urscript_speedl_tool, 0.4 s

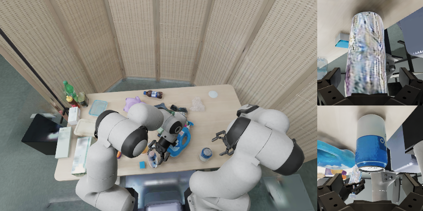R 342 1009 355, -79 54 -29, 34 -1 -94, 85. L -49 1055 300, -56 52 -65, 71 -11 -70, 85. Camera 1151, -1 83 55, 100 2 0

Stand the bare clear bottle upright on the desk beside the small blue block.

speedl(in_tool([0.000, 0.000, 0.000, 0.00, 0.00, 0.00]), a=5) # right
rq_move(0) # right
speedl(in_tool([-0.001, 0.001, 0.000, 0.00, 0.00, 0.00]), a=5) # left
rq_move(1) # left
